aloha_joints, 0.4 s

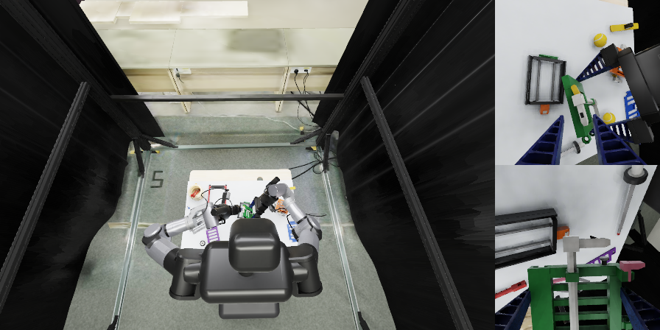R joints -39 -27 32 -71 -78 85 33, 290 -34 135, -34 52 -79, -92 1 40, 92. L joints -32 54 -48 -131 43 62 15, 303 35 226, 32 -50 -81, -5 -86 51, 33. Camera 40 -1 1440, 42 -1 -91, -2 -100 1
[-0.565, 0.936, -0.843, -2.291, 0.748, 1.079, 0.264, 0.32, -0.687, -0.472, 0.557, -1.244, -1.369, 1.486, 0.583, 0.89]

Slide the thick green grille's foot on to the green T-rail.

[-0.565, 0.936, -0.843, -2.291, 0.748, 1.079, 0.264, 0.32, -0.567, -0.457, 0.436, -1.324, -1.387, 1.462, 0.815, 0.49]
